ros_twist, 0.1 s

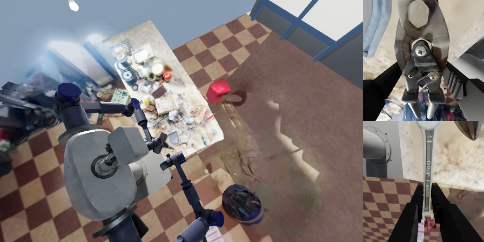R 266 -107 74, 0 0 -100, 100 5 0, 10. L 257 47 35, -1 6 -100, -81 -58 -3, 50. Camera 337 -114 1144, 13 22 -97, 86 -51 1

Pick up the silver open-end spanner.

right_twist: {linear: {x: 0.000, y: 0.000, z: 0.000}, angular: {x: 0.00, y: 0.00, z: 0.00}}
right_gripper: {position: 0.000}
left_twist: {linear: {x: 0.002, y: 0.007, z: -0.014}, angular: {x: 0.00, y: 0.00, z: 0.00}}
left_gripper: {position: 0.009}
